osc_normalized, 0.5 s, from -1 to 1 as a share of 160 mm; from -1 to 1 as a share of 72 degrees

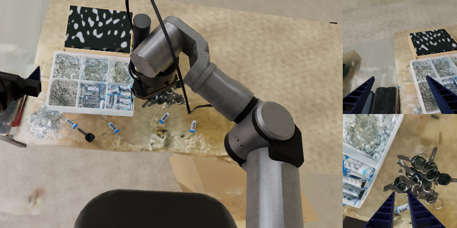R 422 -60 36, 0 0 -100, 51 -86 0, 27. L 437 288 147, 83 -10 -55, -13 -99 -2, 103. Camera 150 9 857, 26 -14 -96, 4 -99 16

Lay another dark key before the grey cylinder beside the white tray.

[0.004, 0.008, -0.052, 0.000, 0.000, 0.022, 0.47, 0.000, 0.000, 0.000, 0.000, 0.000, 0.000, -1.00]
